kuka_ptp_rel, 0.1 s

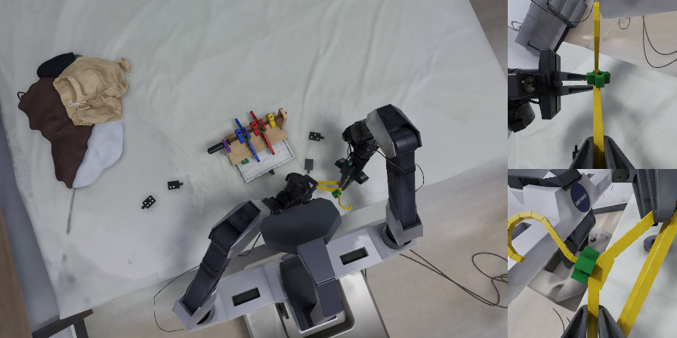R joints -1 122 -54 42 31 -117, 176 -249 110, -54 52 -67, 84 40 -37, 9. L joints -63 131 -68 -28 -1 88, 210 -153 145, 12 -73 -67, -54 52 -66, 9. Camera 173 82 1302, 14 -5 -99, -34 -94 0

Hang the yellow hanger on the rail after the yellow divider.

R: PTP_REL {A1 0.00, A2 0.12, A3 -0.05, A4 0.02, A5 0.00, A6 -0.11}
R: GRIP(0.0)
L: PTP_REL {A1 0.07, A2 -0.11, A3 -0.03, A4 0.04, A5 0.08, A6 -0.03}
L: GRIP(0.0)
